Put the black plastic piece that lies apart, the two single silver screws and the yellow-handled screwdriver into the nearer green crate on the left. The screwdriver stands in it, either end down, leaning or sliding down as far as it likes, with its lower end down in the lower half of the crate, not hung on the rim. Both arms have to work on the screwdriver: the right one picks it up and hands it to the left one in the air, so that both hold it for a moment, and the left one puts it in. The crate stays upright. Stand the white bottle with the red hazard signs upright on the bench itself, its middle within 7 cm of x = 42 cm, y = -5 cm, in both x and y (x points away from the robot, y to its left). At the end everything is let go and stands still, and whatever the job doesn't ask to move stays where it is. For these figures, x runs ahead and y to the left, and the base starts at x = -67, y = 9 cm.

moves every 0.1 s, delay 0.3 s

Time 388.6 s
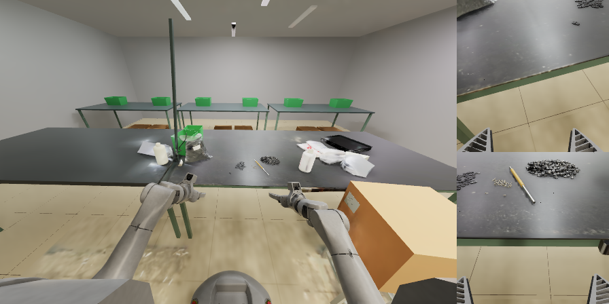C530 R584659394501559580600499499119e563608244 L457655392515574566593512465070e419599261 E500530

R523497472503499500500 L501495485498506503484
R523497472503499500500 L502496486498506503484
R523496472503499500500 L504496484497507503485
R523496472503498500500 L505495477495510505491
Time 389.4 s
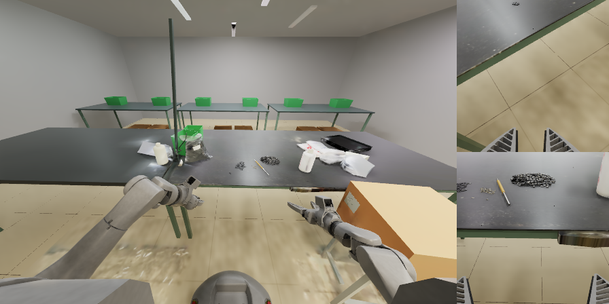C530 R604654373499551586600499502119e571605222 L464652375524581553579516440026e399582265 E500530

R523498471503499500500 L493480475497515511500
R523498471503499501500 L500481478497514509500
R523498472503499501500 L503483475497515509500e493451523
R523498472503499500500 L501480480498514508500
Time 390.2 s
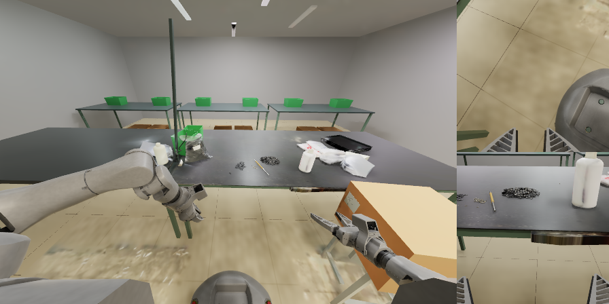C530 R623650353496542591600499504119e575599209 L469646345521594528542517411026e386544284 E500530

R524497473503499500500 L508478486499513506500
R521497475 L509480480498514506500
R519497478502499500500 L509478484499515507500
R510498488 L510480478497516507500e524458527
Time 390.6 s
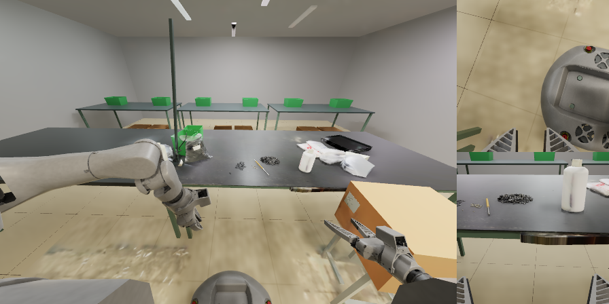C530 R632648342495538593600499505119e577597206 L471642332516597516524512404026e389530293 E500530

R504500496 L511479480498516507500
L512482479498515506500
L509488481498513505500
L506491484498510505500
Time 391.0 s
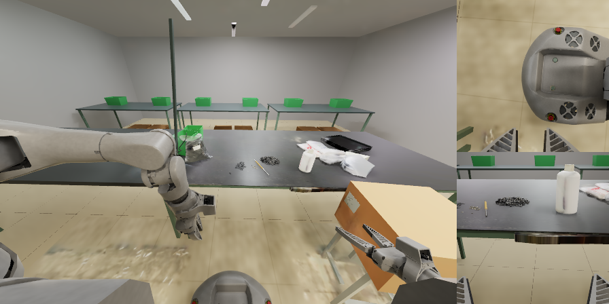C530 R637647337495536593600499506119e579596205 L474636321510599508502508400026e397517303 E500530

L502495489498506503500e517479508
L502496495499505502500
L505494495500505502500
L505495492499505502500e517481506
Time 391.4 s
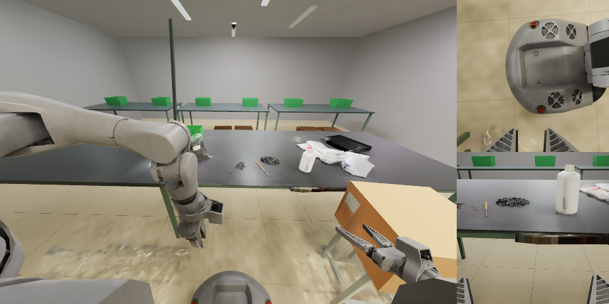C530 R637647337495536593600499506119e579596205 L476634313504600502488503401026e406508309 E500530

L502496494499504502500e516478503
L504495498500503501500
L504496498500503501500
L503498496e513482500
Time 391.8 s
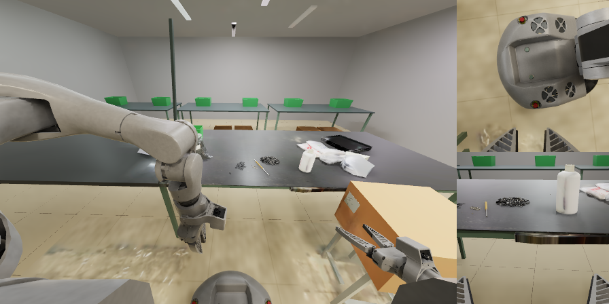C530 R637647337494536593600499506119e579596205 L477632310501600501482501402026e411502311 E500530

L502498496499502501500e514478499
L504496500
L503497500500502500500
L502499499e508488498
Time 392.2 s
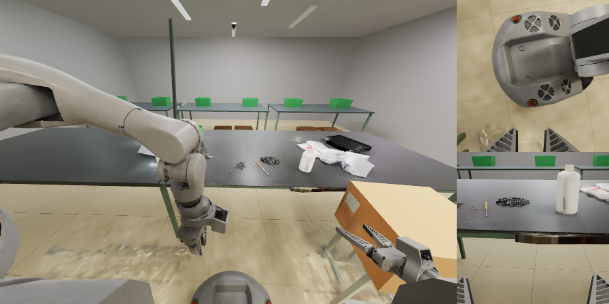C530 R637647337494536593600499506119e579596205 L478631308500600499479499402026e415497312 E500530

Le508489498
L503498502
hold
hold
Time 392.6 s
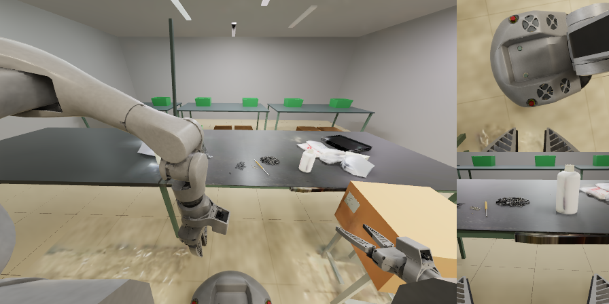C530 R637647337494536593600499506119e579596205 L478631308499600499477499403026e418493312 E500530

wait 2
B505500499
B510500497
B515500496
B519501496
B521501496
B522501496
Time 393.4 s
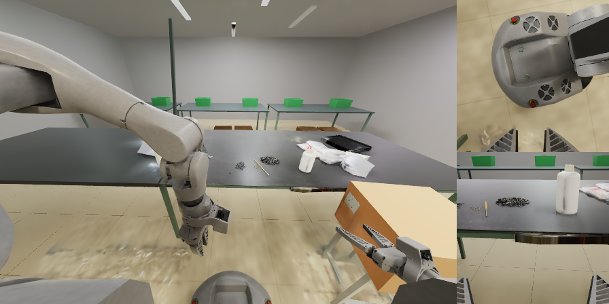C530 R637647338495536593600499506119e579596206 L479631309500600499477499403026e419492313 E500530

B522501496
B522501496
B522501496
B522502496
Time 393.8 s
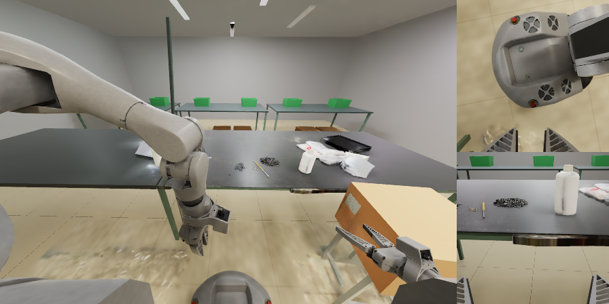C530 R639645338495536593600499506119e580594206 L480629309500600499477499403026e420490312 E500530

B522502496
B522502495
B522502495
B522502496
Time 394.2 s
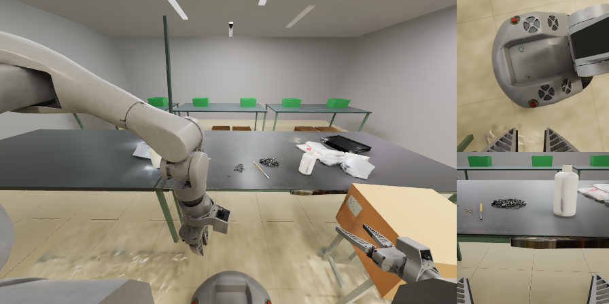C529 R637648340494536593600499507119e579597208 L478632310500600499477499403026e419492313 E500530

B522502496
B522502496
B522502496
B522502495
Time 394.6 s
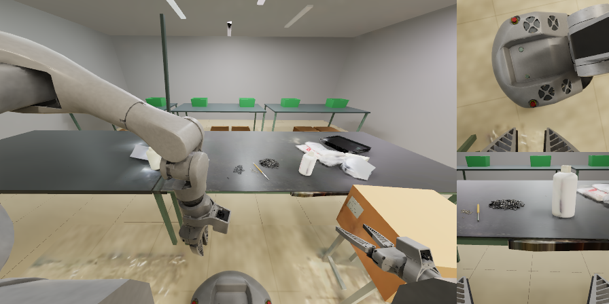C530 R639647336495536593600499505119e580596204 L480631308500600499476499403026e421492312 E500530

B521502495
B521502496
B521502496
B521502496
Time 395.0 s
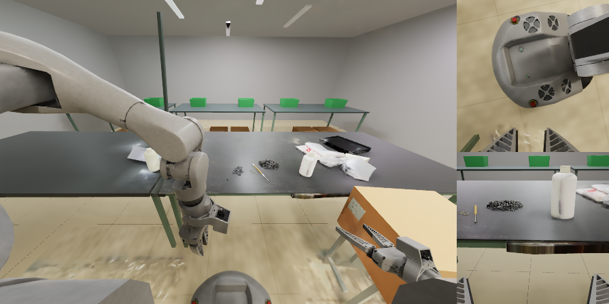C529 R634647334495536593600499505119e575596202 L476630306500600499476499403026e416491309 E500530

B522502496
B522502496
B522502495
B522502495
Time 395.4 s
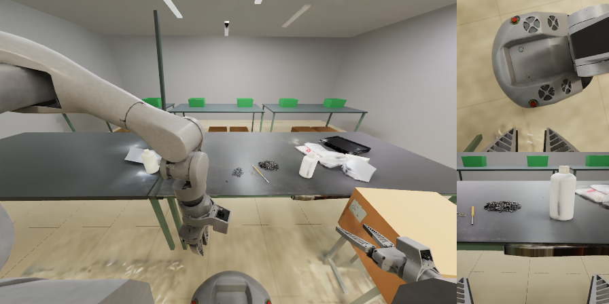C529 R642644343492536593600499509119e586593209 L484628310500600499479499402026e424489312 E500530

B522502495
B522502496
B522502496
B522502496
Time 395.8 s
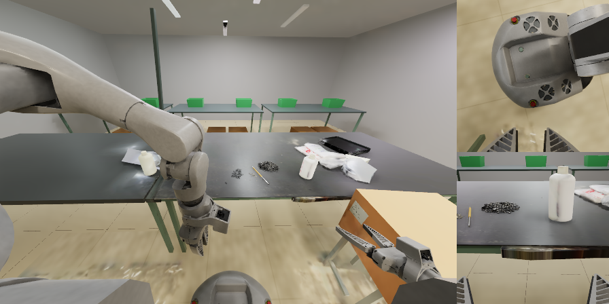C529 R636641341495536593600499506119e577590209 L478625312500600499477499403026e418486316 E500530

B522502496
B522502496
B522502496
B521502495
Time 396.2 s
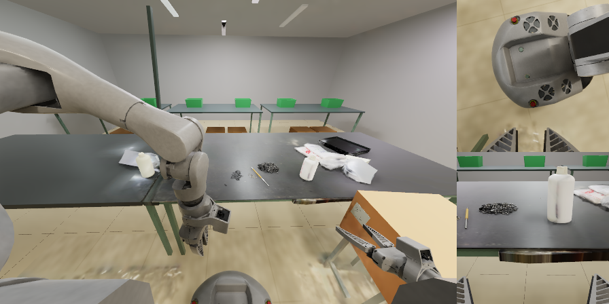C529 R638646338495536593600499506119e579595205 L479630309500600499477499403026e419491312 E500530

B521502496
B521501495
B522501495
B522501496
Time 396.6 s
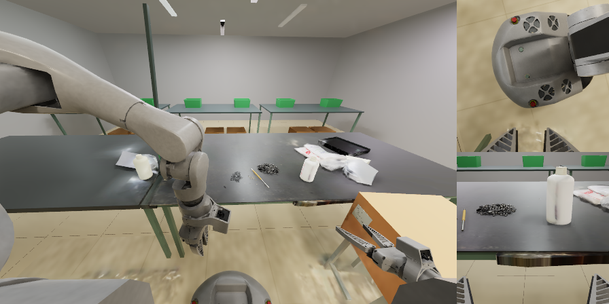C529 R639642341494536593600499507119e582591208 L481626310500600499478499402026e421487313 E500530

B522501496
B522501496
B522501496
B522501496
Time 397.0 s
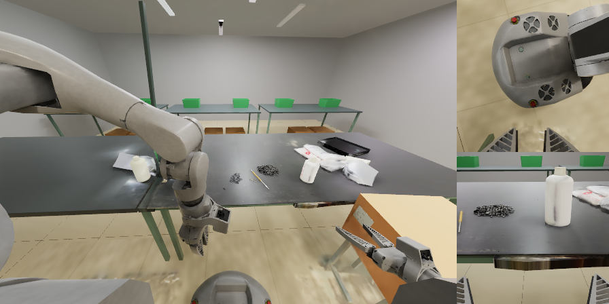C529 R634649338494536593600499506119e576598206 L475632309500600499477499403026e416493312 E500530

B522500496
B522500495
B522500495
B522500496
